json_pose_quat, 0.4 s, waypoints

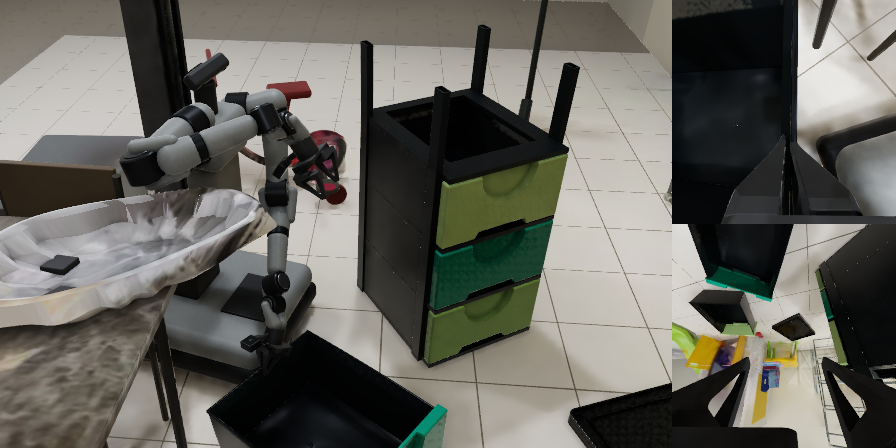R 393 -143 749, 55 -1 -83, -2 100 -2, 89. L 248 -276 181, -7 -52 -85, -94 32 -12, 4. Camera 901 -1440 1589, -29 77 -56, 94 35 0
{"right": {"position": [0.393, -0.143, 0.749], "rotation": [0.288, -0.014, 0.958, -0.008], "gripper": 0.089}, "left": {"position": [0.248, -0.276, 0.181], "rotation": [0.182, 0.546, -0.792, 0.203], "gripper": 0.004}}

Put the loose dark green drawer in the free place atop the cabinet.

{"left": {"position": [0.252, -0.271, 0.184], "rotation": [0.179, 0.538, -0.800, 0.196], "gripper": 0.000}}
